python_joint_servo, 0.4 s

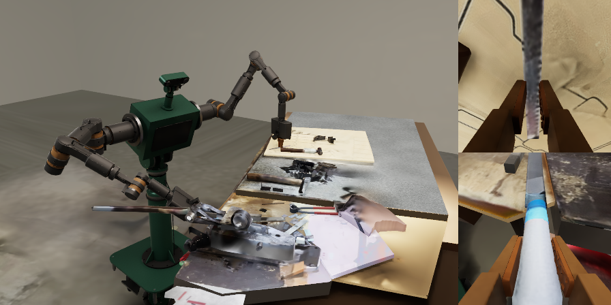R joints 17 42 153 85 -53 9 -42, 708 -290 -11, 56 56 -61, 71 -71 -1, 23. L joints -104 53 109 -113 41 -51 -73, 466 521 29, 1 0 -100, -96 29 -1, 10. Base. Camera 1772 -1211 774, -66 67 -34, 71 70 0
right.servo_j([0.299, 0.733, 2.678, 1.482, -0.927, 0.155, -0.730])
right.gripper.move(0.023)
left.servo_j([-1.814, 0.928, 1.903, -1.980, 0.712, -0.884, -1.275])
left.gripper.move(0.010)
base.move(0.000, 0.000, 0.000)

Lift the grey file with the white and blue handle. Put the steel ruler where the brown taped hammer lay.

right.servo_j([0.386, 0.734, 2.617, 1.507, -0.926, 0.171, -0.683])
right.gripper.move(0.000)
left.servo_j([-1.823, 0.953, 1.834, -1.943, 0.668, -0.970, -1.254])
left.gripper.move(0.000)
